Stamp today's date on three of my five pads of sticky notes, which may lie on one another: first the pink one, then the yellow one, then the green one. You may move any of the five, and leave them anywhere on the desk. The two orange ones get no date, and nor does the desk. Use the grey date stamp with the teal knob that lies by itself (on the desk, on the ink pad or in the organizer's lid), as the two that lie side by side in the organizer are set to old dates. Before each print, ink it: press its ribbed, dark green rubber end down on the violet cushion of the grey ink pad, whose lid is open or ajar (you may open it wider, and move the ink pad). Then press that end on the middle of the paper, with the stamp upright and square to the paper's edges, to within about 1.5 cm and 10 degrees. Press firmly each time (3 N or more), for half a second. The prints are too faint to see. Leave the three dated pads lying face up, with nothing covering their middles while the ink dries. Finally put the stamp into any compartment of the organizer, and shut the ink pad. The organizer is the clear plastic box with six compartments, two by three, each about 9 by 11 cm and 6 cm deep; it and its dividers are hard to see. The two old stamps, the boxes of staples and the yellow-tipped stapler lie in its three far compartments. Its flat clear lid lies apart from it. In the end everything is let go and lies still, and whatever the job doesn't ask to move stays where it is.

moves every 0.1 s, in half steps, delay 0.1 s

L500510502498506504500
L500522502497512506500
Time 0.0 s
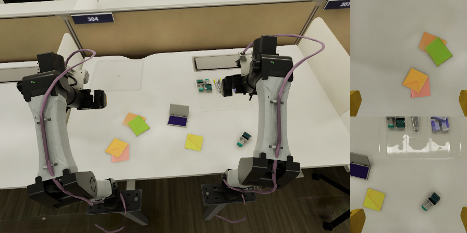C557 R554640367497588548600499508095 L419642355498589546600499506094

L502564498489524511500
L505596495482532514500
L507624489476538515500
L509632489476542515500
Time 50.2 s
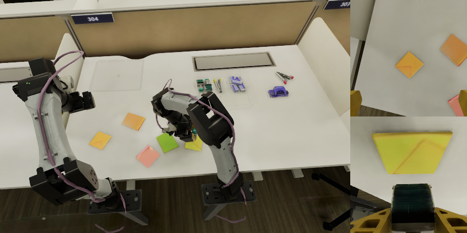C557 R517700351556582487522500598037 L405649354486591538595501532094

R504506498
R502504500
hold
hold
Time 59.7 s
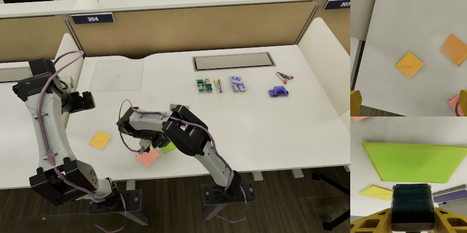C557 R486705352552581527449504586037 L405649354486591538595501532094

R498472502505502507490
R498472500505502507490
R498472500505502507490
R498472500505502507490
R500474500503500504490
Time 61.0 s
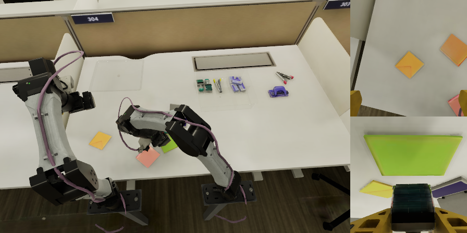C557 R485701352550582528450501586037 L405649354486591538595501532094

R497518508502500502490
R494534513503502504490
R497550512
R499564508500502504490
R502564504498502502490
R500560502496504502490
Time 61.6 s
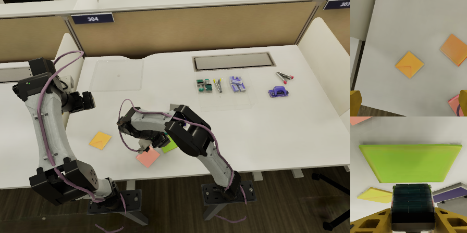C557 R485705352548583529450499586037 L405649354486591538595501532094

R502556500494504499490
R504554498492504497490
R506546499494504497490
R506538501494504497490
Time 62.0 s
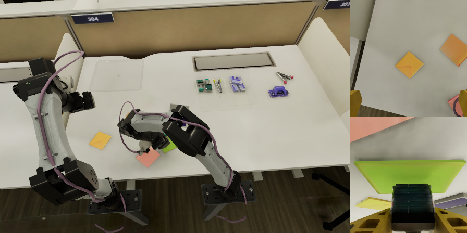C557 R484709352548583528450500587037 L405649354486591538595501532094

R506532501494504497490
R506532501
R506530501
R506530503
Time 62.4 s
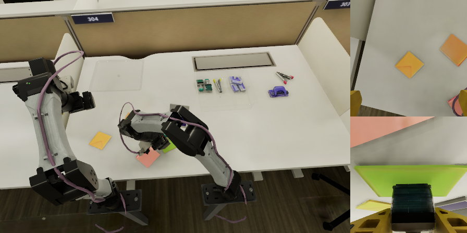C557 R484709352548583528450500587037 L405649354486591538595501532094

R506528503
R506528503
R506526503
R506526503
R506526503
R506526503
R506526503
R506526503
R506526503
R506526503
R512508503498500496490
R518488504499498492490
R522456515496496500490
R529422526495496507490
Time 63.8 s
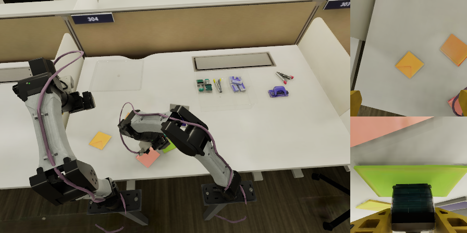C557 R485709353549583527450501587037 L405649354486591538595501532094

R554410555495498526490
R571398579497500544490
R596408594498502554490
R601426603499502558490
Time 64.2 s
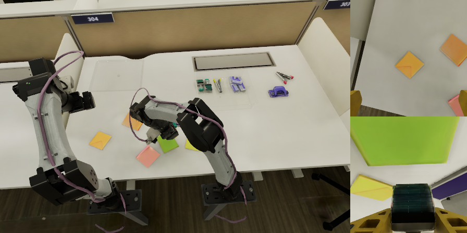C557 R499698364538590520457498590037 L405649354486591538595501532094

R597450596497500556490
R592462591497498556490
R590464591497500556490
R590460589499500558490
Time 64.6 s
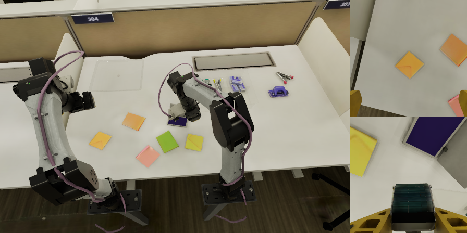C557 R521695379517598512470494595037 L405649354486591538595501532094

R587454597503502559490
R586456603505504559490
R583480597502504555490
R581496584498506550490
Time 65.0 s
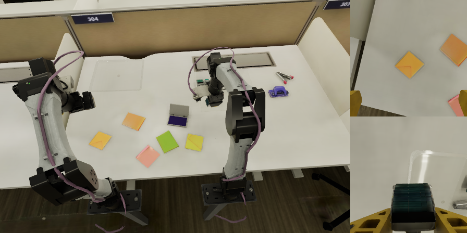C557 R543690396492599512484486598037 L405649354486591538595501532094

R564500570499504542490
R551498560502502534490
R529492544503500525490
R516488532506500517490
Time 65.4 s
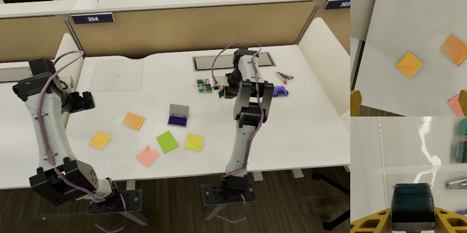C557 R558694408478597512494486599037 L405649354486591538595501532094

R496482518505496511490
R487480509505496509490
R483480506505496507490
R483482506505496507490
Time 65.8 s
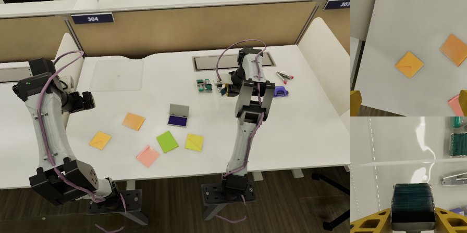C557 R559694409475596512495486599037 L405649354486591538595501532094

R485484506505496505490
R485482506505496505490
R489484507506496503490
R493486505
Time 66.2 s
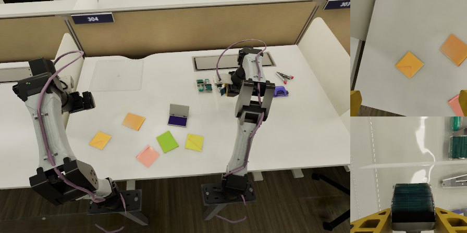C557 R558693409473596513494485599037 L405649354486591538595501532094

R496490503
R496492502
R498492502
R498492502
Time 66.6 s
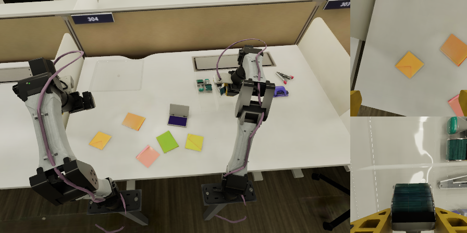C557 R557693410473595513494485599037 L405649354486591538595501532094

R498492502
R498492502
R500492502
R500494502
R502492502
R502494502
R502494502
R502494500
R502494500
R500494500
R502496500
hold
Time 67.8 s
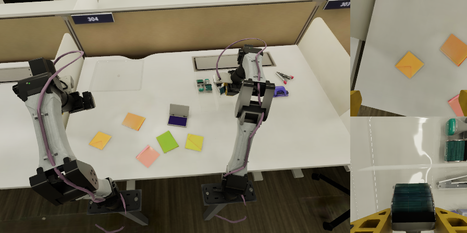C557 R557692410473595514493484598037 L405649354486591538595501532094

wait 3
R501516492490500501490
R500530486480502502490
R501556490471502503490
R503590494464502502490
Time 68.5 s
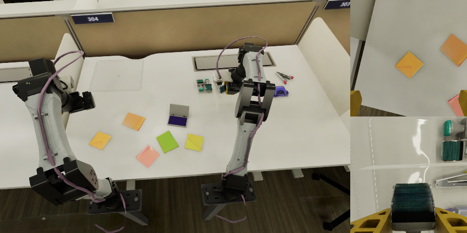C557 R557689411473595514493483598037 L405649354486591538595501532094

R503618494466502502490
R501624492470502502490
R499604488478500501490
R499590490484500500490
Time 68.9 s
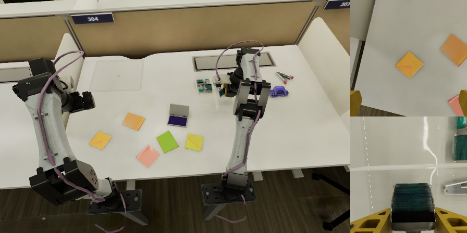C557 R558700412472596505494493600037 L405649354486591538595501532094

R498582484484500500490
R496580479482502500490
R498570480482502500490
R498564482484500500490
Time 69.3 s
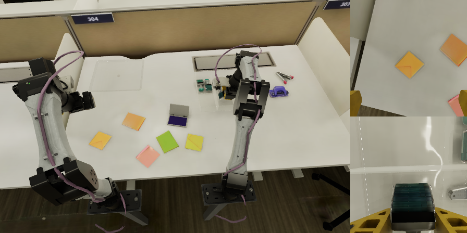C557 R558704412472596504493494600037 L405649354486591538595501532094

R498558484484502500490
R498556482484502500490
R498556482484502500490
R498556482484502500490
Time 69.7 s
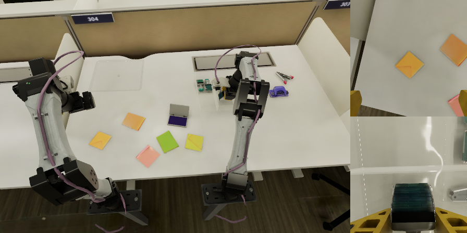C557 R558705412472596504493494600037 L405649354486591538595501532094

R498548482486502500490
R499530488490500501490
R500508496
R500496502
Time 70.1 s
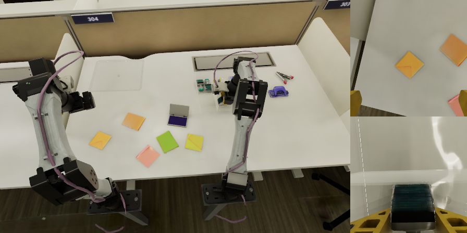C557 R557712409471596498494501600037 L405649354486591538595501532094

R500496502
R500496502
R500496500
hold
R500496498
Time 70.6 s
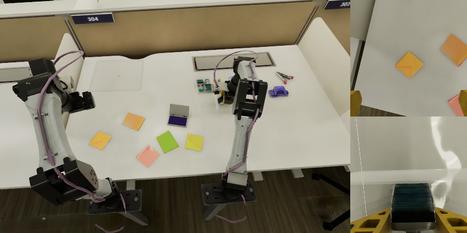C557 R557712410471596498494500600037 L405649354486591538595501532094

hold
hold
hold
hold
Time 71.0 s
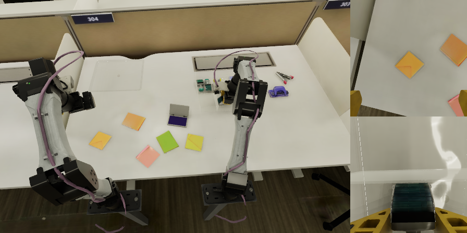C557 R557712410471596498494501600037 L405649354486591538595501532094

hold
hold
R500500500500500500514
R500500500500500500508
R500500500500500500506
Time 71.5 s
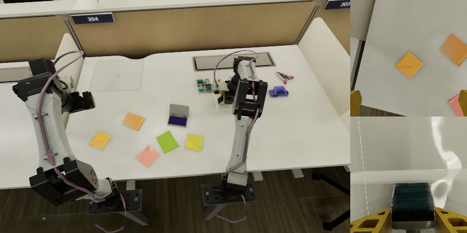C557 R557712410471596497494501600047 L405649354486591538595501532094

hold
hold
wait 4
R500482496
R499464492
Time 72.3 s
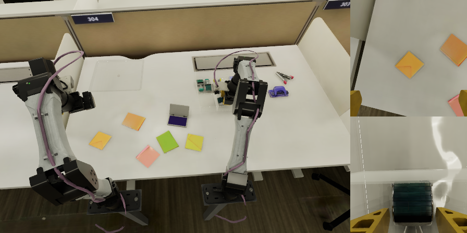C557 R557711409471596497494501600045 L405649354486591538595501532094

R500420502510502499500
R503382512523506497500
R475364507527514497500
R446356500527520495500
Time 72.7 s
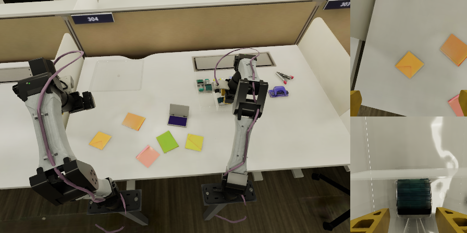C557 R557704410472596501495498600045 L405649354486591538595501532094

R392398475506526497491
R353452462484530498491
R334502456470532500490
R336524452462534501494
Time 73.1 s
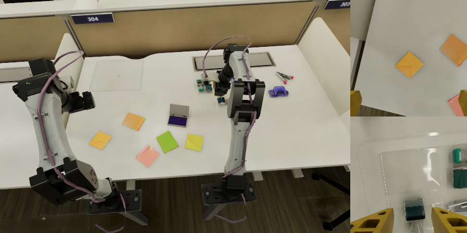C557 R535691406473596502503499600035 L405649354486591538595501532094

R353526452462534499492
R362524457464532500494
R382514472472528501494
R398504480479522504500
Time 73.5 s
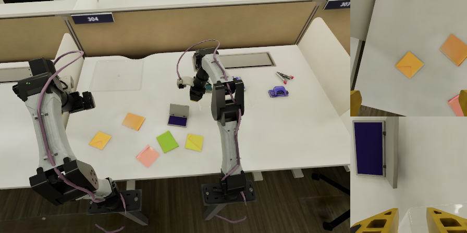C557 R511696399475596488512516598026 L405649354486591538595501532094

R431498490487516505500
R452500496491510505500
R476500499496508503500
R488500501498506504500
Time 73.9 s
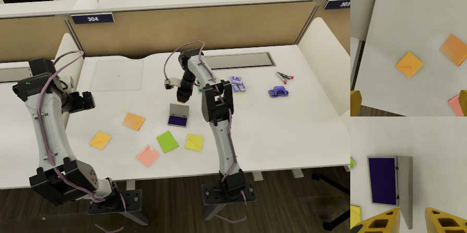C557 R501696398474595485516520597025 L405649354486591538595501532094

R496498500498506504500
R496498500
R496498500
R496498502
